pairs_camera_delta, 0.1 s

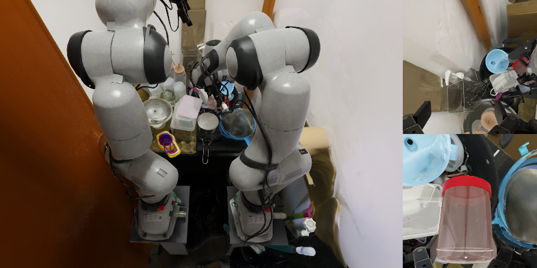R 70 -174 1140, 6 58 81, 59 64 -50, 73. L -53 -521 927, 37 27 89, 11 94 -33, 89. Camera 959, -2 -60 -80

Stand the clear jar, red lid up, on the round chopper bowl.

R: position x=-5 y=-21 z=-54 rotation rx=+0.3 ry=-0.3 rz=+0.2 grip=-41 | L: position x=-13 y=+47 z=+33 rotation rx=-18.7 ry=+8.7 rz=-6.2 grip=+1
